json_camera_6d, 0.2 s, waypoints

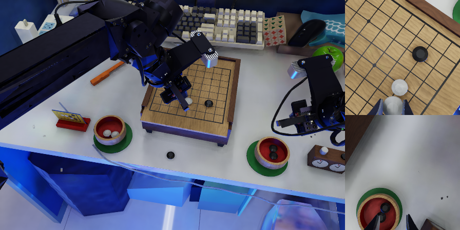R 252 3 574, -13 7 99, 97 -21 15, 23. L 20 -50 610, 44 33 84, 40 76 -51, 17. Camera 605, 0 -58 -82
{"right": {"position": [0.252, 0.003, 0.574], "rotation": [-0.222, -0.974, 0.036, 0.966, -0.215, 0.146], "gripper": 0.023}, "left": {"position": [0.020, -0.050, 0.610], "rotation": [0.804, -0.561, -0.199, 0.404, 0.760, -0.509], "gripper": 0.017}}

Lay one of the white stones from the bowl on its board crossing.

{"right": {"position": [0.252, 0.003, 0.574], "rotation": [-0.222, -0.974, 0.036, 0.966, -0.215, 0.146], "gripper": 0.023}, "left": {"position": [0.035, -0.043, 0.613], "rotation": [0.823, -0.521, -0.225, 0.339, 0.769, -0.541], "gripper": 0.000}}
